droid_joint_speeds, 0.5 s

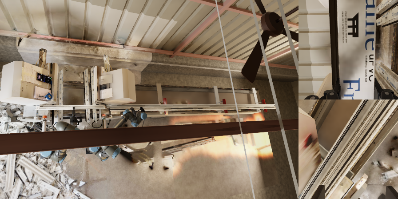R joints -135 -99 -82 -82 110 11, 384 -701 456, 32 12 -94, -77 -54 -34, 87. L joints -121 -130 -134 85 122 90, 471 -21 313, 100 0 -1, -1 0 -100, 46. Camera -2 -2 2652, 22 -39 -90, -9 -92 38

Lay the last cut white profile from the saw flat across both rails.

[0.00, 0.00, 0.00, 0.00, 0.00, 0.00, 0.01, 0.10, 0.13, -0.15, 0.01, -0.10, 0.00, 0.95]
